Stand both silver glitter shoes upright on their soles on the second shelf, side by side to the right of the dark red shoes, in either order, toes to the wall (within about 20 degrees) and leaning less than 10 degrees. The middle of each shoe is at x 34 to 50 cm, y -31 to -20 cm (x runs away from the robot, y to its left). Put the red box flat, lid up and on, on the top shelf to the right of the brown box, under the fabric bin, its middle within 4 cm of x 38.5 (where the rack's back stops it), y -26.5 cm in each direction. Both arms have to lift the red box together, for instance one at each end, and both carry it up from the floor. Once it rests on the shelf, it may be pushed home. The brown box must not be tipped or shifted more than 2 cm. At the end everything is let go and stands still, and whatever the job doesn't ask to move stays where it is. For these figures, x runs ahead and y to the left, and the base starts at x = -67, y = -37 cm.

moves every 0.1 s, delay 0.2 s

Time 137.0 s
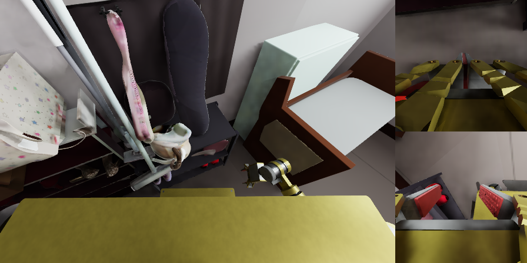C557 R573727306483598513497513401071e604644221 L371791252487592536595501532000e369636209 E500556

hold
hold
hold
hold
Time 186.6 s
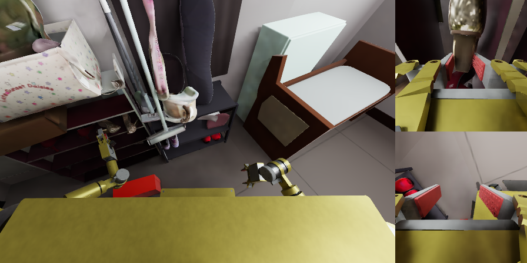C556 R573723309483598513498513401071e605640224 L348676369448490585503599514034e364633247 E500556

L503501499509500485490
L504501499508500484490
L503502499508500484490
L503502500508501484490
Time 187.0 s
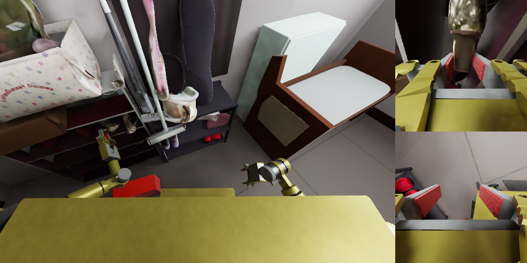C556 R573723309483598513498513401071e605640224 L349677368446491584525594526034e366633247 E500556

L503502500508501484490
L502501499508500484490
L503502499508500484490
L503502499508500484490
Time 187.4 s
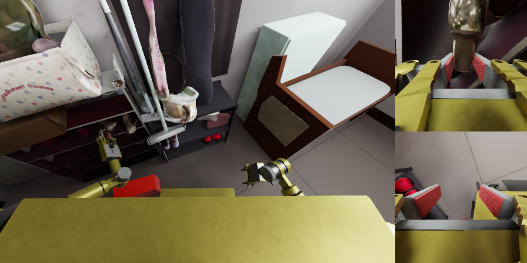C556 R573723309483598513498513401071e605640224 L351677368445494583547580537034e367634246 E500556

L502502499508501484490
L502502499508501484490
L502503499507500484490
L502503499507501484490
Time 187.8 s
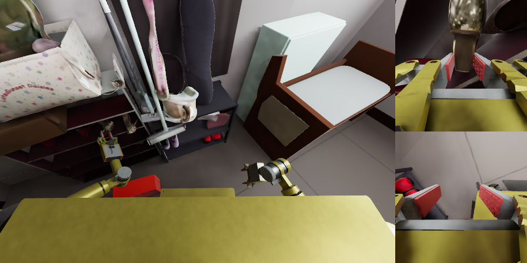C556 R573723309483598513498513401071e605640224 L352678368445498583568557546034e367634244 E500556

L502502499507501484490
L501503499507500483490
L502503500507501483490
L502502499507501484490
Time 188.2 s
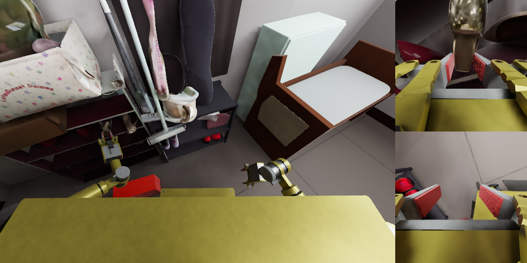C556 R573723309483598513498513401071e605640224 L353680368446503584580532550034e366634241 E500556

L501503499507501484490
L501503499507501484490
L500503501506500488490
L499503504504500492490
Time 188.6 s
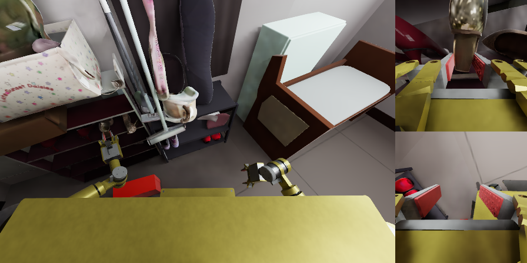C556 R573723309483598513498513401071e605640224 L354680368448506585586507551034e365634240 E500556

L499502504503501493490
L499501503502501494490
L499501503
L499500503
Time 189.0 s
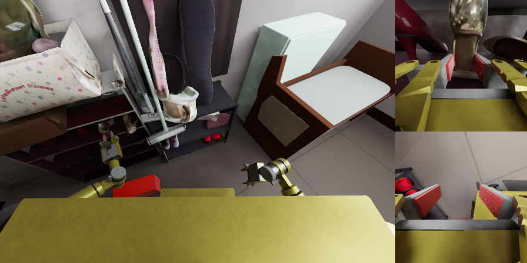C556 R573723309483598513498513401071e605640224 L354682368450508586586495550034e364633239 E500556

L499500503
L499501503
L499501502
L499500502
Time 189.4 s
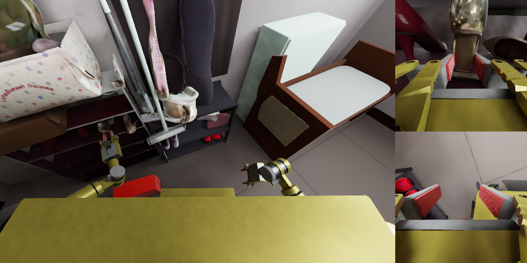C556 R573723309483598513498513401071e605640224 L353682370450509586586495550034e364633240 E500556

L499500502
L499500502
L499500503
L499501503
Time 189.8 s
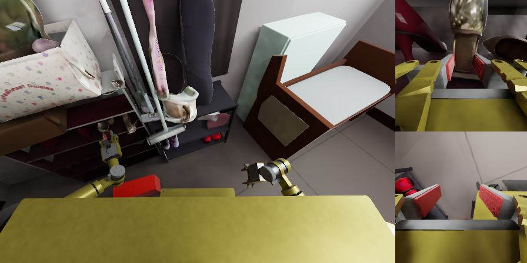C556 R573723309483598513498513401071e605640224 L353682370450509586586495550034e364633241 E500556

L499501502
L499500502
L499500502
L499500502
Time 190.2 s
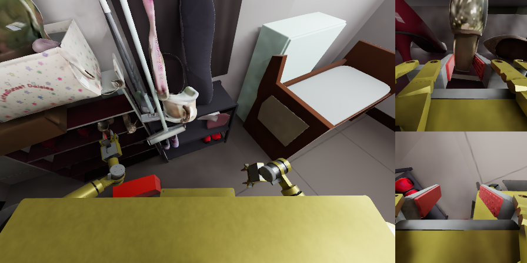C556 R573723309483598513498513401071e605640224 L352682371450508586586495550034e364633241 E500556

hold
hold
hold
hold
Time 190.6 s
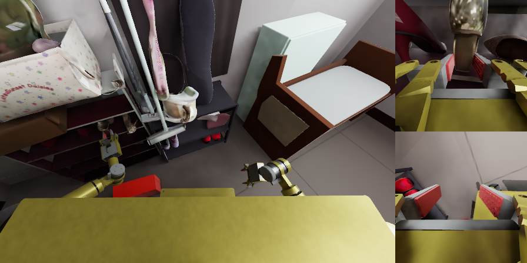C556 R573723309483598513498513401071e605640224 L352682372450508586586495550034e364633242 E500556

L500502500
L500503500
L500502501
hold
L500502500
L500503500
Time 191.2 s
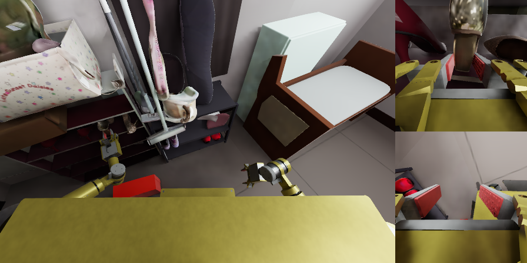C556 R573723309483598513498513401071e605640224 L352682372450508586586495550034e365633242 E500556

L500502500
hold
hold
hold
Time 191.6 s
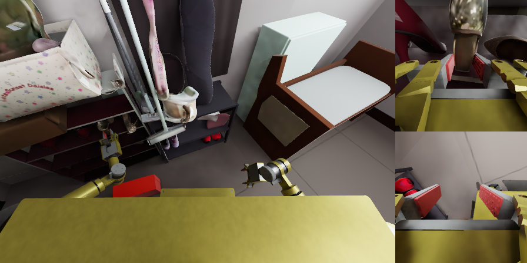C556 R573723309483598513498513401071e605640224 L352683372450507586586494550034e365633243 E500556

hold
L500501500500500500527
L500501500500500500527
L500501500500500500525
L500500500500500500508
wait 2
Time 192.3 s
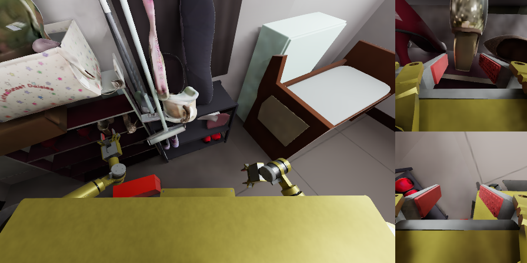C556 R573723309483598513498513401071e605640224 L352683372450508586586494551060e365633242 E500556

hold
L503501495
L506500490
L507500488
L506501488
L506501489501500499500
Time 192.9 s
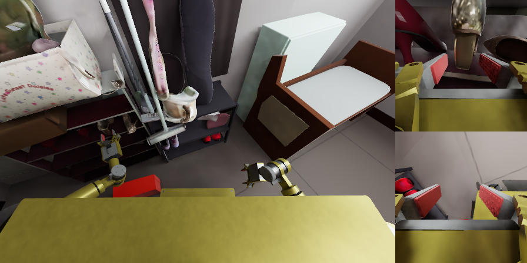C556 R573723309483598513498513401071e605640224 L354683369450508586586494551060e365634240 E500556

L508500489501500498500
L508500488501500498500
L508500488502499498500
L506500492
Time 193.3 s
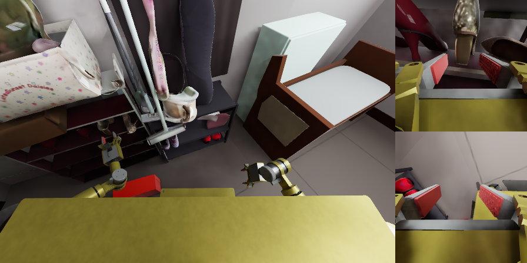C556 R573723309483598513498513401071e605640224 L356682364450507586586492551060e366634237 E500556

L507501493503500494500
L510500492506500490500
L511500491506500491500
L511501492507500489500
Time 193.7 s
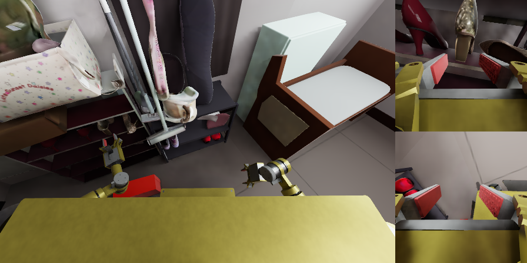C556 R573723309483598513498513401071e605640224 L360682360450506586584480550060e368635234 E500556

L511501492508500487500
L508500495505500492500
L508500495505499492500
L511500493508499488500
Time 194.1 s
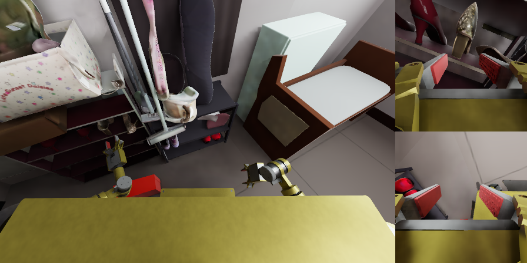C556 R573723309483598513498513401071e605640224 L364682358451505587579461547060e370636232 E500556

L508501495506500491500
L508501496506500491500
L512500496508499487500
L508500497505500492500
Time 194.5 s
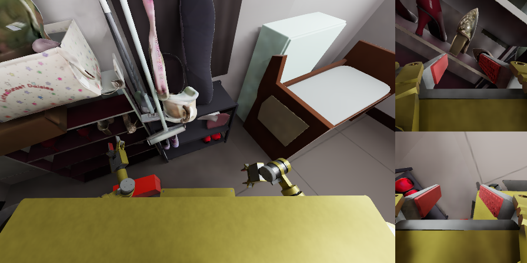C556 R573723309483598513498513401071e605640224 L369682356451503587571443542060e373637231 E500556

L508500498505500492500
L512500498508499487500
L514500500509499485500
L513500501510500485500
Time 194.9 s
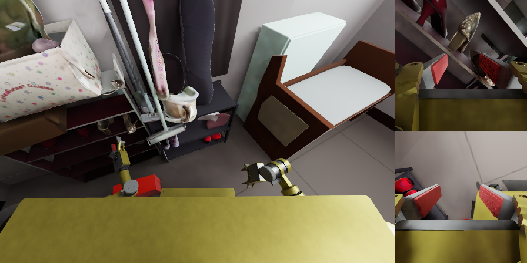C556 R573723309483598513498513401071e605640224 L373682354451503587559427536060e377638231 E500556

L513500502510500486500
L514500504509499486500
L508500503505499492500
L508500503505500492500
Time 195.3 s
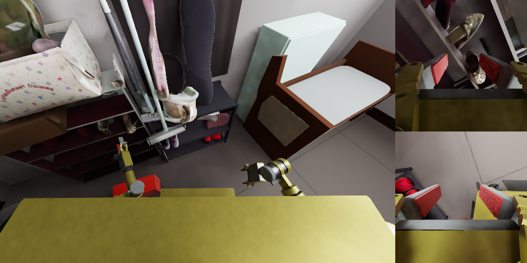C556 R573723309483598513498513401071e605640224 L378682355450501587542413525060e381639232 E500556

L512500503508500487500
L508500502505500492500
L508500503505500492500
L511500504508499488500
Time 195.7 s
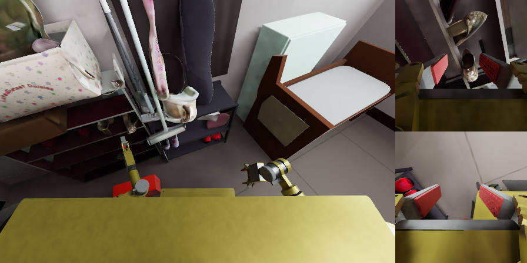C556 R573723309483598513498513401071e605640224 L382682356450500587531406518060e386640234 E500556

L508499503506499492500
L507500503504500494500
L509500503505500492500
L509500503505500492500
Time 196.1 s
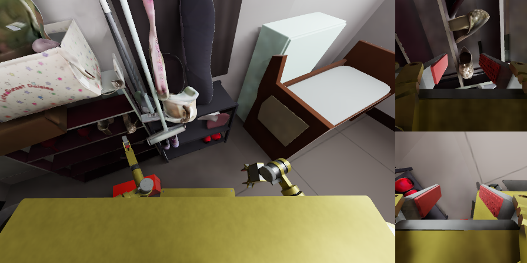C556 R573723309483598513498513401071e605640224 L385682357450499586517402509060e390641236 E500556

L508500503504500494500
L507500503502500497500
L506500504501500498500
L506500504
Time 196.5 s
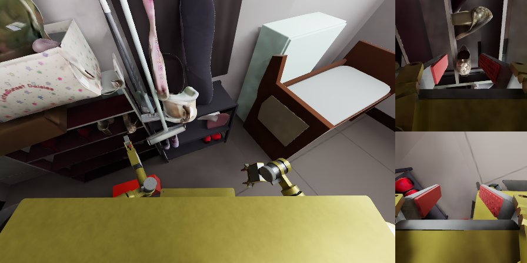C556 R573723309483598513498513401071e605640224 L389682358449498586508400503060e393641238 E500556

L505500503
L504500502501500499500
L504500502
L504500502
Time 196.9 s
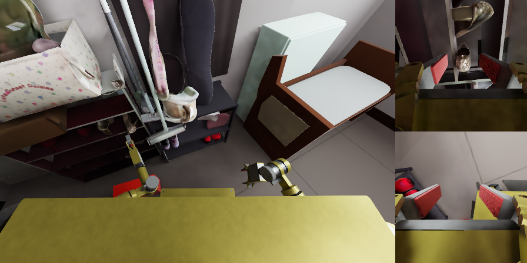C556 R573723309483598513498513401071e605640224 L391682359449498586507400502060e394641240 E500556

L504500502501500499500
L503501502
L503501502
L502500502
